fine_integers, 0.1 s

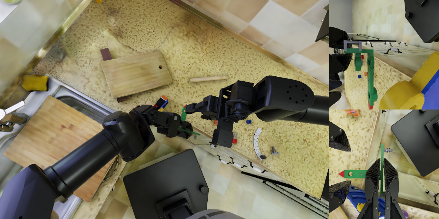R 388 -163 156, 5 17 -98, 56 81 17, 60. L 330 -125 132, -42 -65 -64, 81 -58 6, 6. Camera 363 79 799, 13 -20 -97, -36 -92 14
38834,-16272,15601,9160,29897,2846,6022,32951,-12503,13205,22477,11078,-10108,595

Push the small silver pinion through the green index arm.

37772,-17370,15789,8845,29854,2661,6310,32945,-12496,13193,22466,11073,-10111,0
